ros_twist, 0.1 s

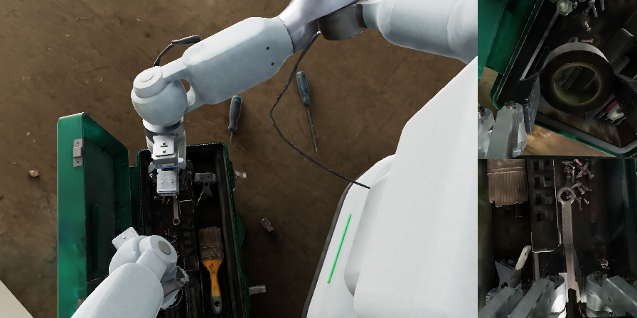R 424 29 204, -13 41 -90, 88 46 9, 9. L 351 225 200, -2 15 -99, -50 -86 -12, 58. Camera 218 146 1100, 11 -28 -95, -93 -37 0

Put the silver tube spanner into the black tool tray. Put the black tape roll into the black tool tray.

right_twist: {linear: {x: 0.034, y: 0.101, z: -0.058}, angular: {x: -0.01, y: -0.02, z: 0.07}}
right_gripper: {position: 0.000}
left_twist: {linear: {x: 0.008, y: 0.056, z: -0.044}, angular: {x: 0.02, y: -0.02, z: 0.18}}
left_gripper: {position: 0.017}
